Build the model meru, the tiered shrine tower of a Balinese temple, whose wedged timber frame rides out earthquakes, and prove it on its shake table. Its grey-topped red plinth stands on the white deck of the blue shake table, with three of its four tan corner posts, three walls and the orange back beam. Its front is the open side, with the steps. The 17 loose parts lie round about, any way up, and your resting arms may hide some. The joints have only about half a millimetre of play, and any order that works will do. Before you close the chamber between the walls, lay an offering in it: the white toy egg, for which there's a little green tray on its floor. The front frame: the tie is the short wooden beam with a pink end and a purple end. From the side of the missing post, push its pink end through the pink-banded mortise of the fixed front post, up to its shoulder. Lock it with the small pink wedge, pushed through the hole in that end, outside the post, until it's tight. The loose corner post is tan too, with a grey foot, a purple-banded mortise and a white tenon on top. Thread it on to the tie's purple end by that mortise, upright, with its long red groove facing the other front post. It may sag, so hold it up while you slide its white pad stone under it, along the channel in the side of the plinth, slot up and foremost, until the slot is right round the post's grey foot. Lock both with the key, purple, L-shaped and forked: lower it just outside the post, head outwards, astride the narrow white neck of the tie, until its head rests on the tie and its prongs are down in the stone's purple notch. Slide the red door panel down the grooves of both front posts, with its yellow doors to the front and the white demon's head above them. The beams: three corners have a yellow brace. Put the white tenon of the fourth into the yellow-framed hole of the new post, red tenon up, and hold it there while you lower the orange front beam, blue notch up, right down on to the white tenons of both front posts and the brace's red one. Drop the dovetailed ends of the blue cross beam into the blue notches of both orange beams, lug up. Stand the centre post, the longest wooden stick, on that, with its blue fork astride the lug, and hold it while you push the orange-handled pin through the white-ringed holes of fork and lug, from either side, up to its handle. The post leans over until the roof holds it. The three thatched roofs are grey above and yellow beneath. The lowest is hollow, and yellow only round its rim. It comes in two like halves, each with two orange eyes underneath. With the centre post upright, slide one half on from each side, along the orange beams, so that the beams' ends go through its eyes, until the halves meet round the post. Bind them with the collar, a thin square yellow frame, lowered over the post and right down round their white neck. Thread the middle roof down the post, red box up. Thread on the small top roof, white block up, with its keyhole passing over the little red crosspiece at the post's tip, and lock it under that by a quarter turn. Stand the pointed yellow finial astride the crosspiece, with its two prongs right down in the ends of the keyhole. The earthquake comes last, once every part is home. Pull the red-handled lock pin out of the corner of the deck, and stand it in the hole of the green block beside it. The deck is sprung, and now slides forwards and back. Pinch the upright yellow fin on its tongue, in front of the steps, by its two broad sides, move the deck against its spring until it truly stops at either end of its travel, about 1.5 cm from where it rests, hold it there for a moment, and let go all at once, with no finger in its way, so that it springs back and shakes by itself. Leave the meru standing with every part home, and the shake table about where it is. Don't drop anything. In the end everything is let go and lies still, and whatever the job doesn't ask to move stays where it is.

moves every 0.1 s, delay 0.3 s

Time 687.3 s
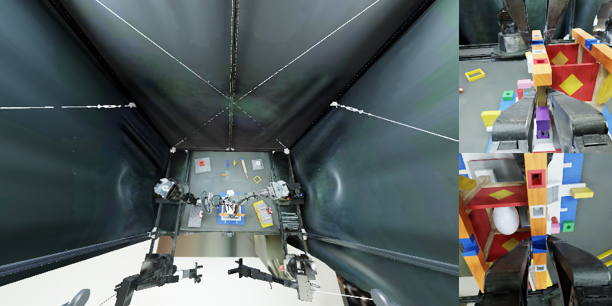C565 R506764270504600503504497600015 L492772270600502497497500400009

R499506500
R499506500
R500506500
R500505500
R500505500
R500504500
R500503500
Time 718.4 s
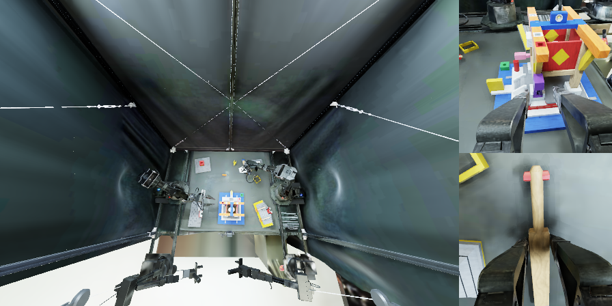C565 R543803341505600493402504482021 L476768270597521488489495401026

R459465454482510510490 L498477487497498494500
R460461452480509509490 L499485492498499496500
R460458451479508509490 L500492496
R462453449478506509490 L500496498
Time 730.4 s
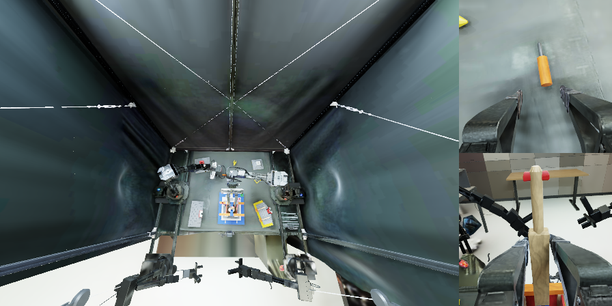C565 R507727259499499400400502501021 L485804338565576495487504401042

L505510495
L504508496
L502506495
L501504495
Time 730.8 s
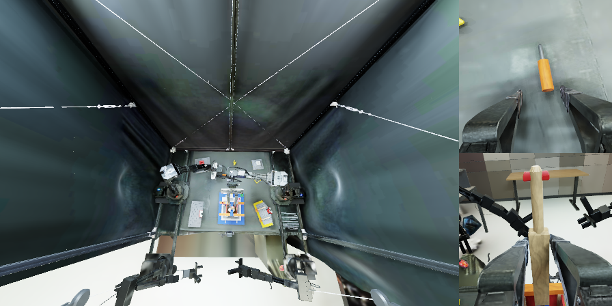C565 R507727259499499400400502501021 L486806338565576494488503401042

L500504496
L500503496
L500504495
L501503496500501501460
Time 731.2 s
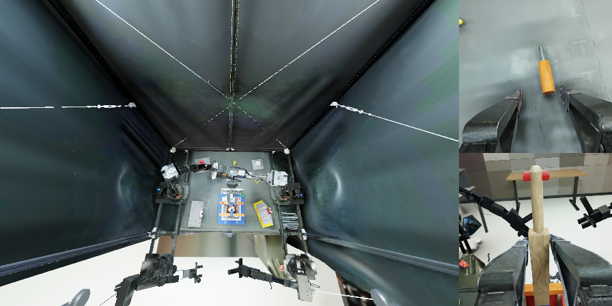C565 R507727259499499400400502501021 L487807338565576494488503401042

L499503497499500501460
L500501499500500500472
L500501500500499500488
L500500501500499500488
L499500500500500500488
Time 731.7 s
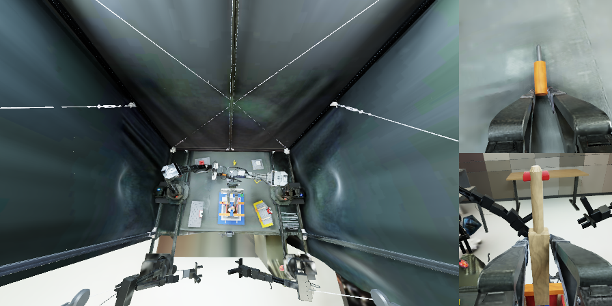C565 R507727258499499400400502501021 L487807337565576493487502401013

hold
hold
hold
hold
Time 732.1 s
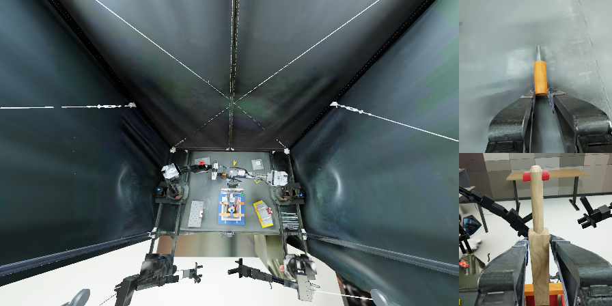C565 R507727258499499400400502501021 L487807337565576493487502401013

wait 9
L500493497498500501490
L501484494497499501490
L501473483498504500490
L504463472500509499490
L499462455501515500490
L494465442502519502490
L483470435503522504490
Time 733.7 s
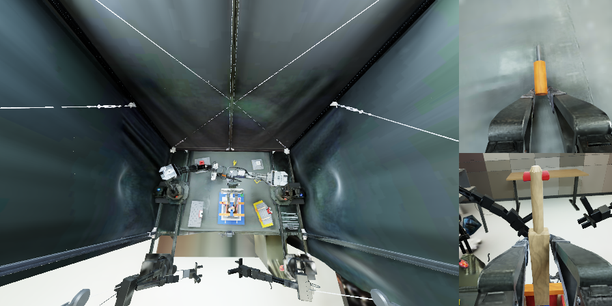C565 R507727258499499400400502501021 L486801332563577488484498401013

L475474433503522505490
L467478439505520506490
L462480444507519507490
L464482455508514507490
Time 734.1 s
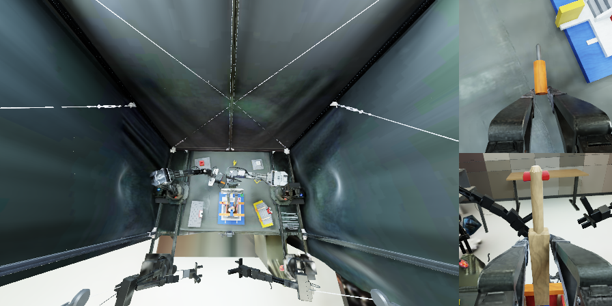C565 R507727258499499400400502501021 L482790309555579474460498408013

L468483463509510507490
L477484473510505505490
L483483477510502504490
L488480480511498502490
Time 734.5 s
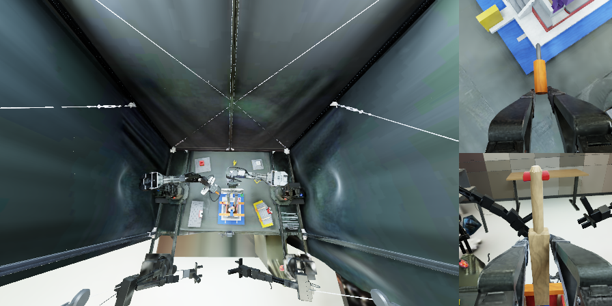C565 R507727258499499400400502501021 L469783291542586471445500417013

L492476483511496499490
L498468485511494494490
L501463487511492490490
L505457489509491486490
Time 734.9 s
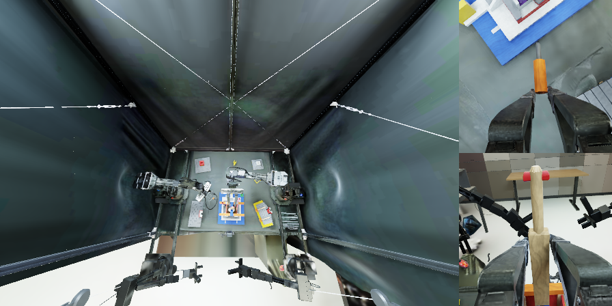C565 R507727258499499400400502501021 L462778283537591482446506416013

L507454490507491483490
L516454488501489480490
L524455484496487479490
L537466476490485481490
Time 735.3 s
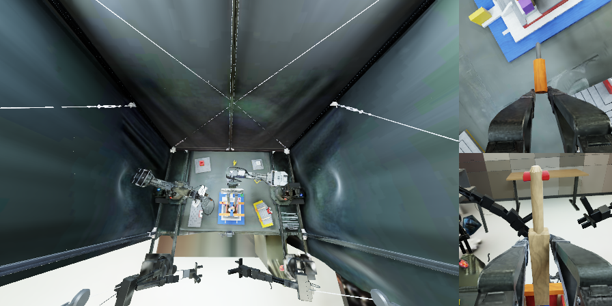C565 R507727258499499400400502501021 L460766279548588497458520411013

L546477469485484484490
L548493466484486489490
L547501465485488493490
L539506469488491495490
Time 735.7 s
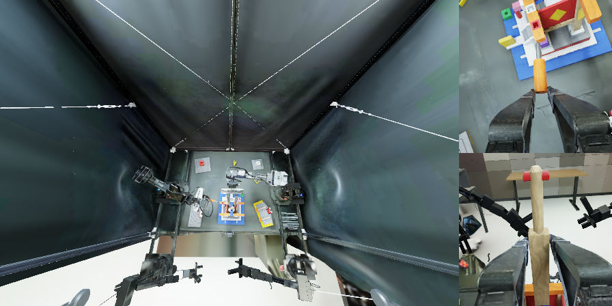C565 R507727258499499400400502501021 L470756272565576500482516403013

L533508474491493497490
L522504484495496497490
L513498491498499497490
L508495494
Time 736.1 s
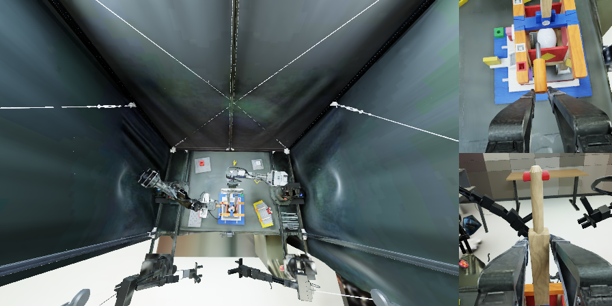C565 R507727258499499400400502501021 L482760263568573499497501400013

L507493495
L507493495
L507494495
L505496496
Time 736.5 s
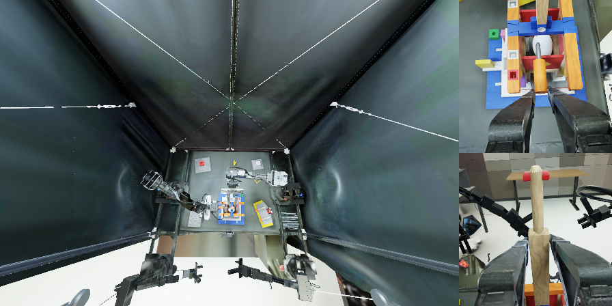C565 R507727258499499400400502501021 L484761262568573499498500400013

L503497498
L501498499
hold
hold
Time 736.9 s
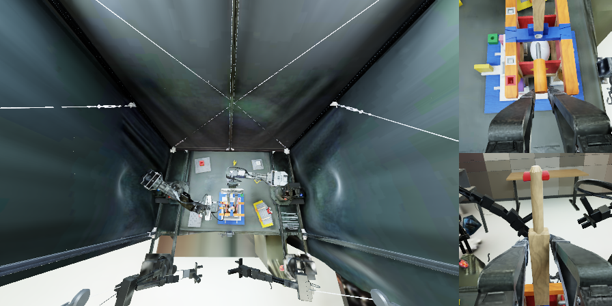C565 R507727258499499400400502501021 L485759261570571498498499400013

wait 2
L503501499
L505502498499501499490
L505505499
L504506501
L503510504502499500490
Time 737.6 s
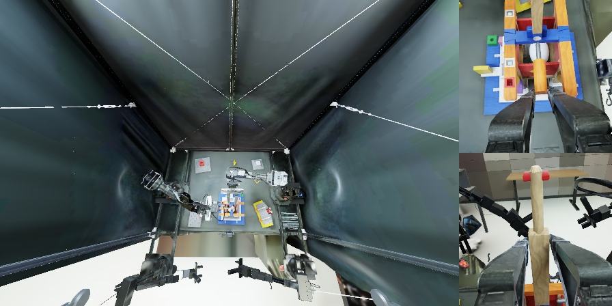C565 R507727258499499400400502501021 L486759260570571497497499400013

L501510506
L499508506
L498507505
L497507505
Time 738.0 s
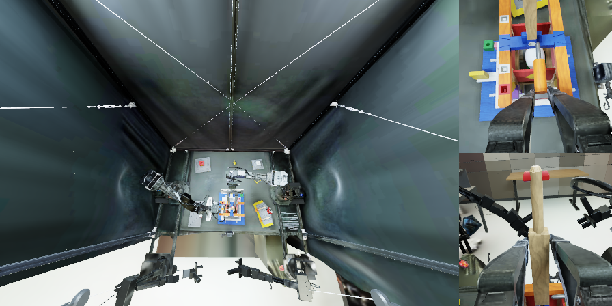C565 R507727258499499400400502501021 L488760259572569497497499400013

L498506504
L498506504
L498505504
L499503503
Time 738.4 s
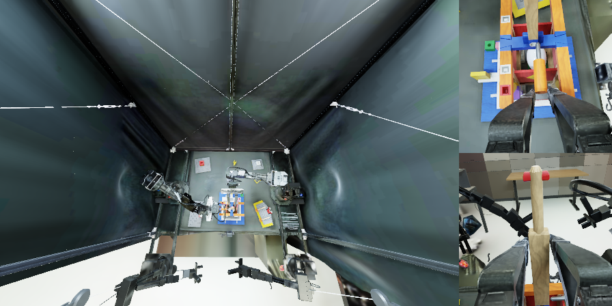C565 R507727258499499400400502501021 L488760259572570497496499400013

L500501502
hold
hold
hold
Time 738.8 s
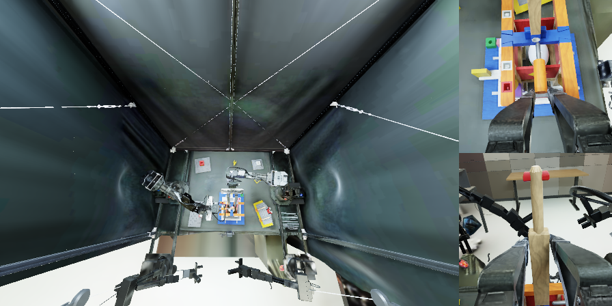C565 R507727258499499400400502501021 L487762260571570498497500400013

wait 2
L501499499499500499490
L502499499
L503500500
L504502501500500498490
L504501501
L504502501
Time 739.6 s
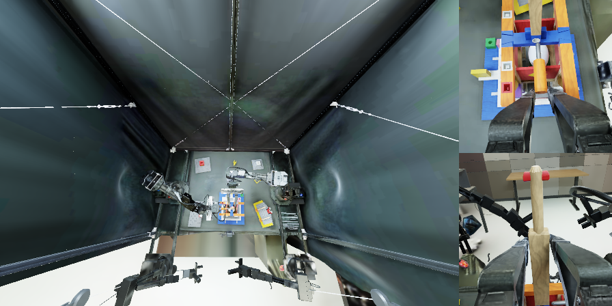C565 R507727258499499400400502501021 L488762260572570497497499400013

L504501500
L505501500
L505500499
L506498499
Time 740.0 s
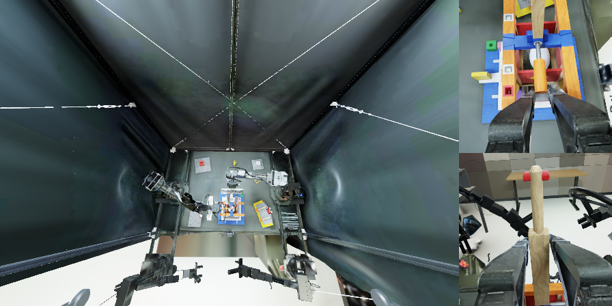C565 R507727258499499400400502501021 L489762261572569498497499400013

L505498499
L505497500
L504498499
L504497500
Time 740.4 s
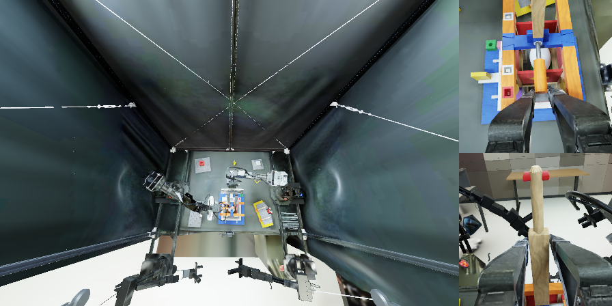C565 R507728258499499400400502501021 L490763260572569498497499400013

L503497500
L503497500
L502497500
L502498500
L501498500
hold
